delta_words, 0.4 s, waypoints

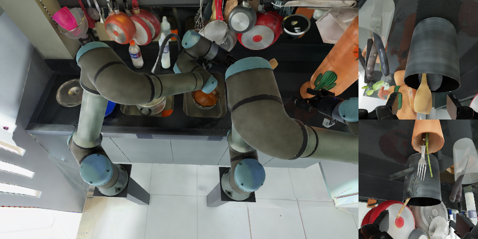R 528 709 509, -37 50 78, -90 1 -43, 87. L 285 727 699, 82 57 6, -15 12 98, 67. Camera 972, -1 88 47, 100 2 0

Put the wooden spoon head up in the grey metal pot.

R right 0 tipaway 0 open 1 L left 39 up 18 near 11 tipaway 0 open 20
